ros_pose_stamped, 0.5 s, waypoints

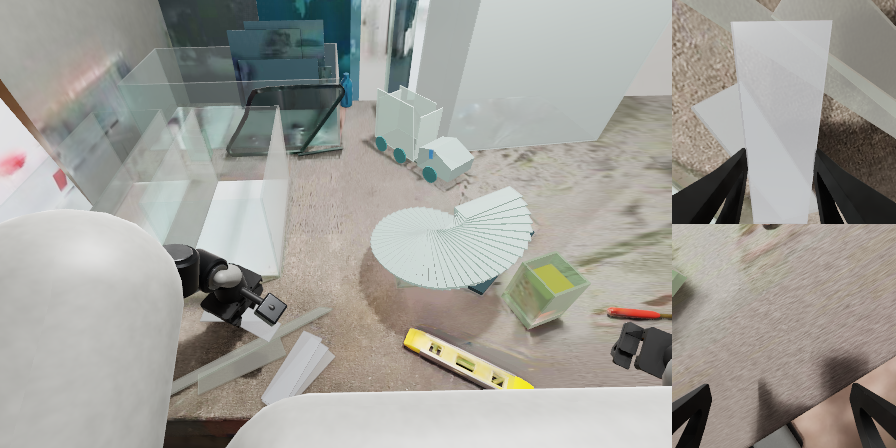R 270 -439 98, 35 -23 -91, -54 -84 0, 89. L 408 255 44, 1 0 -100, -88 48 -1, 42. Base. Camera 65 58 650, 70 1 -71, -1 -100 -2
right_pose: {position: {x: 0.2699, y: -0.4390, z: 0.0983}, orientation: {x: 0.937, y: -0.277, z: 0.204, w: 0.061}}
right_gripper: {position: 0.0891}
left_pose: {position: {x: 0.4076, y: 0.2550, z: 0.0437}, orientation: {x: -0.512, y: 0.859, z: -0.005, w: 0.005}}
left_gripper: {position: 0.0420}
base: {forward: 0.0000, left: 0.0000, turn_left: 0.000}

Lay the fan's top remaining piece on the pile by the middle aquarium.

right_pose: {position: {x: 0.2697, y: -0.4390, z: 0.0981}, orientation: {x: 0.937, y: -0.277, z: 0.204, w: 0.061}}
left_pose: {position: {x: 0.4293, y: 0.2795, z: 0.0396}, orientation: {x: -0.654, y: 0.757, z: -0.001, w: 0.007}}
left_gripper: {position: 0.0277}
base: {forward: 0.0000, left: 0.0001, turn_left: 0.000}
